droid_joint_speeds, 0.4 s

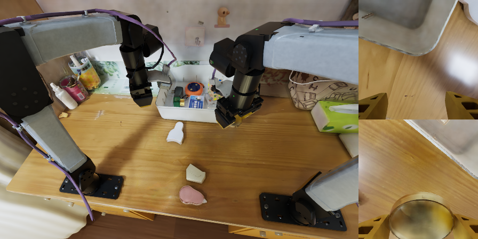R joints 42 91 74 -72 0 6, 208 -126 125, 1 1 -100, 58 -82 0, 54. L joints -27 101 85 -77 0 42, 275 171 126, -4 2 -100, -93 -36 3, 50. Camera -103 -35 543, 57 14 -81, 13 -99 -8

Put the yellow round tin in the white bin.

[-0.09, 0.41, 0.53, -0.14, -0.01, 0.28, 0.86, -0.14, -0.36, -0.44, 0.09, 0.00, -0.52, 0.45]
